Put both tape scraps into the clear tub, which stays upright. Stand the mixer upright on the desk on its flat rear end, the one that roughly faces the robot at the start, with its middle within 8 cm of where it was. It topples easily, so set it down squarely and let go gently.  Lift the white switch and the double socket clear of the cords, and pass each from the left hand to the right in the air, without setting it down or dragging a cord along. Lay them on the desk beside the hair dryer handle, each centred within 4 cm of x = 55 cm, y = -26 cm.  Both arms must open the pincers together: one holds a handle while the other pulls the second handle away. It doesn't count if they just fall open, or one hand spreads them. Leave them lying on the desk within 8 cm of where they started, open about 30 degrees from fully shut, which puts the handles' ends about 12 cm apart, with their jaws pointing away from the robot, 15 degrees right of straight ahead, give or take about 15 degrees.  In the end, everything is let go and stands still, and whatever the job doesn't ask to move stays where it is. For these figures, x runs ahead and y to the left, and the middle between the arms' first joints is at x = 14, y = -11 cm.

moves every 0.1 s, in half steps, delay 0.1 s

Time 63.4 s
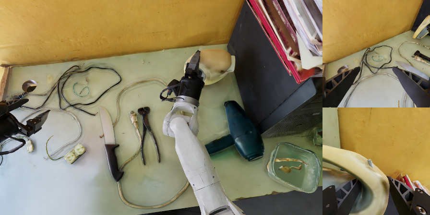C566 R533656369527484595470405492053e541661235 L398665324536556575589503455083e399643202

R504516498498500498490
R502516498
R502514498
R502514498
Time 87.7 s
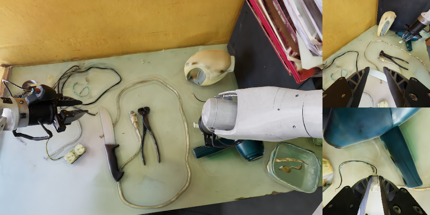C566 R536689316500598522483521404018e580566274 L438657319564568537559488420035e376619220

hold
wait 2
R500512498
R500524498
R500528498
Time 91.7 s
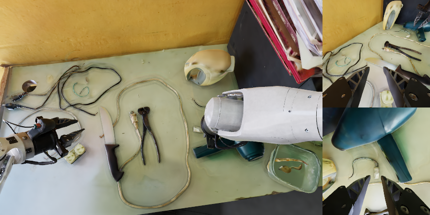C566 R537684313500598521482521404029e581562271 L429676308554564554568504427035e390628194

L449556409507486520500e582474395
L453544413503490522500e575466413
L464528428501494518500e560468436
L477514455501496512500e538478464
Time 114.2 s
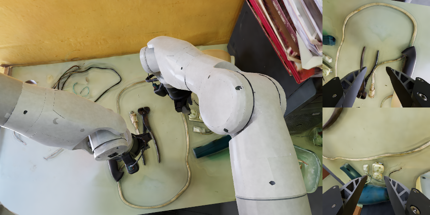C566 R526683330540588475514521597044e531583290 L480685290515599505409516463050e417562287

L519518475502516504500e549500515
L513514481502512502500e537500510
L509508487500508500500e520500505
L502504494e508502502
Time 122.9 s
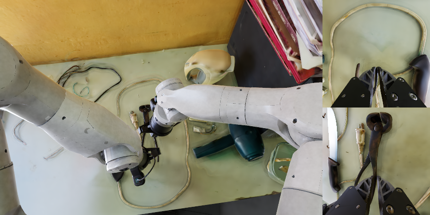C566 R492694307475596491590527533008e569592285 L484695285514599503404514476005e431566293

R521500483500524500492 L500500494500524502495
R525500483500524500492 L498500496500528502495
R525500485500526500492 L496502500500532500495
R523500487500526500492 L492502504500532500495
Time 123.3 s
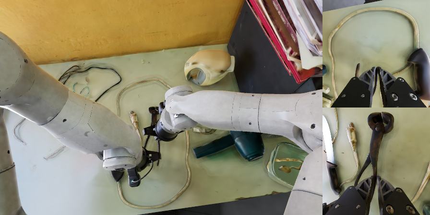C566 R496694304473596496595527517008e575592282 L484695284514599500401514495005e434564293

R519500489500524500492 L488500509500534500495
R516500491500518500492 L483500513500532500495
R512500493500514500492e521516487 L479500515500530500495
R508500496500508500492e515518489 L485502511500518500495
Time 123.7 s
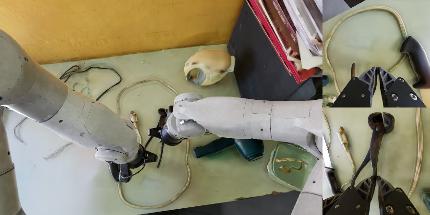C566 R499694302473596500596527502008e580592279 L481695285514599497403514518005e436561291

L483502511500514500495
L479500513500518500495
R500500502500502500492 L477500517500518500495
L487500511500512500495
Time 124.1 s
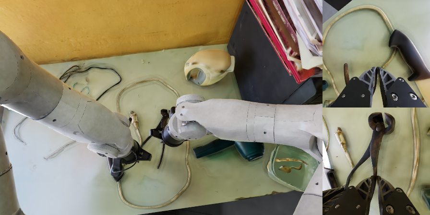C566 R500694301473596500596527499008e582594278 L477695288513599496406514531005e435559291

Re506516494 L487500511500510500495
Re508518494 L483500513500516500495
L477500515500518500495
L487500511498510500495
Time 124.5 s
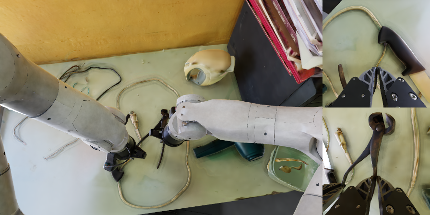C566 R500694301472596500596528499008e583596277 L473695291512599495409513540005e435558290

L489500511498510500495
L483500515500514500495
L488500509500510500495
R502512502502500504492e511524489 L498506500500502504495
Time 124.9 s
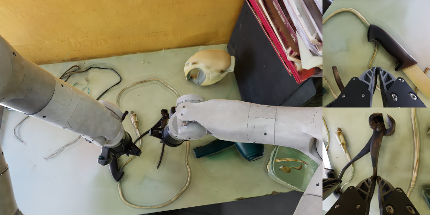C566 R500694301472596500596528499008e583596277 L470695294512599494413513548005e434558290

R502524500503500510492e519530483 L502512498501500510495
R502526496501502510492 L502512494501502510495
R502520498500502508492 L502510496500502508495
R502512498500500504514 L502506496498500504514
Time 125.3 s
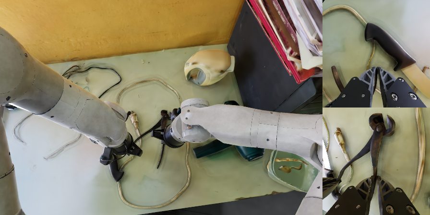C566 R500697301467594502594533499008e585600275 L470697294506600495413508548005e437559290

R504506498500500500510 L504504496498500500513
R506504498500500498507 L502502492498502500510
R506504498 L501502490
R506504498 L501502490
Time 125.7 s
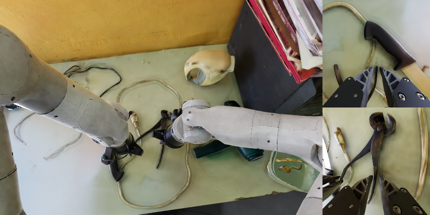C566 R500698301465594502594535500018e586601274 L470698295505600496413506548017e438559291

R504504500 L501502490
R504492500 L502488492
R506480500 L500476496
R506470502 L500470500
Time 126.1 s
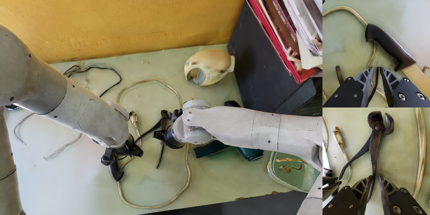C566 R501698301466594502594534499018e586600274 L470696294505600495413507549017e438558290

R504470502 L500474498
R502470502 L500474500
R502470502 L500472500
R504468504 L500470500
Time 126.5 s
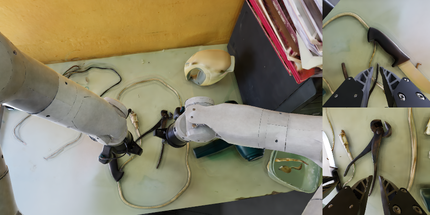C566 R502692301466594502594534499018e588597273 L470691294505600495413507549017e437553287

R504468502 L500470500
R504466502 L500470500
R504466502 L500470500
R502476504 L500478498
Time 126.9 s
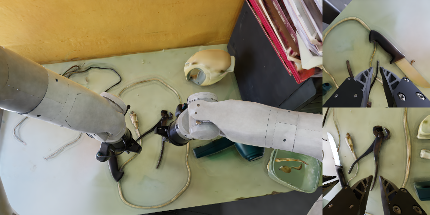C566 R503686301466594502594534499018e590595271 L470685294505600495413507549017e435549284

R500488502 L500490498
R500496500e504508496
Re502508498
hold
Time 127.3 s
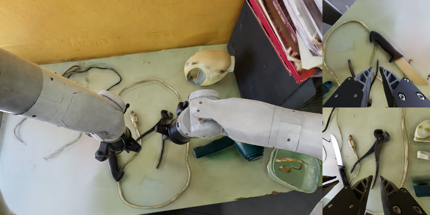C566 R503684301466594503594534499018e591594271 L469683294505600495413507549017e435547282

hold
hold
R500486500 L500488500
R502476500 L500476500
R504470504 L500472502
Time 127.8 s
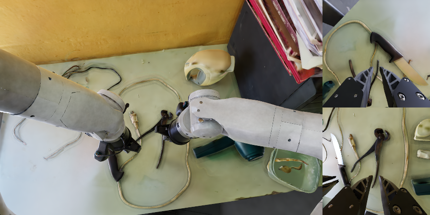C566 R503683300466594502594534499018e591594270 L469681294505600495413507549017e434546281

R506470504500500500540 L500472502500500500540
R506468504500500500540 L500470502500500500540
R506468504502500500540 L500470502500500500540
R504476502502500500530e509504489 L500480502500500500532
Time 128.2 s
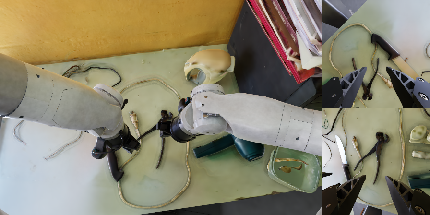C566 R504677301466594502594534499058e593591269 L469675294505600494413507549057e433542277

R502478502500500500518e509506489 L500480502502500500520
R502476498498500502506 L500474500500500500507
R502482500 L500482500
R502492504 L500494502
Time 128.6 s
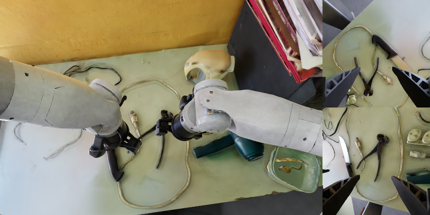C566 R505672301466594501594534500081e594591267 L469671294505600494413507549082e432539274

hold
hold
hold
hold
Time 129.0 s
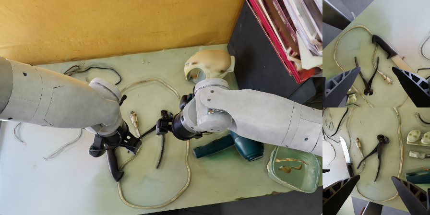C566 R505672301466594502594534500081e594591267 L469670294505600494413507549082e431538274

hold
hold
hold
hold
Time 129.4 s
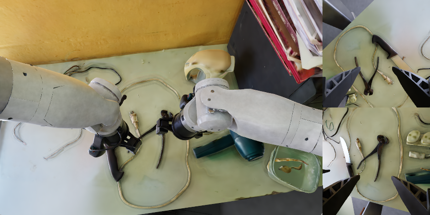C566 R505672301466594502594534500081e595591267 L469670294505600494413507549082e431538274

hold
hold
hold
hold
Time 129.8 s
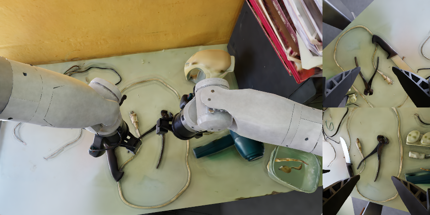C566 R505672301466594502594534500081e595591267 L469670294505600494413507549082e431538274

done
